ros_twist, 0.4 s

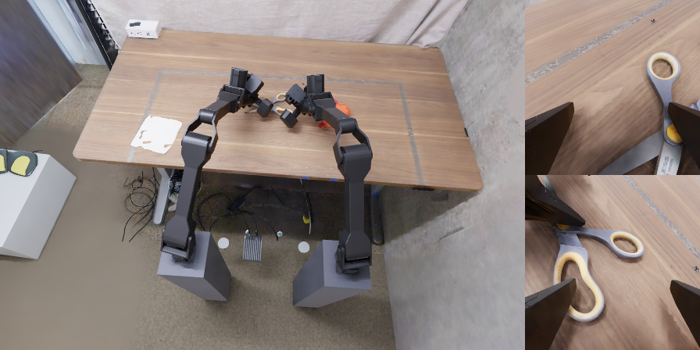R 590 -72 38, 63 40 -66, 73 -60 33, 86. L 630 56 27, 66 -48 -58, -63 -77 -9, 86. Camera -194 10 908, 47 2 -88, 7 -100 2

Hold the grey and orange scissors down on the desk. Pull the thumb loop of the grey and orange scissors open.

right_twist: {linear: {x: -0.008, y: 0.003, z: 0.001}, angular: {x: 0.00, y: 0.00, z: 0.00}}
right_gripper: {position: 0.086}
left_twist: {linear: {x: 0.000, y: 0.000, z: 0.000}, angular: {x: 0.00, y: 0.00, z: 0.00}}
left_gripper: {position: 0.086}
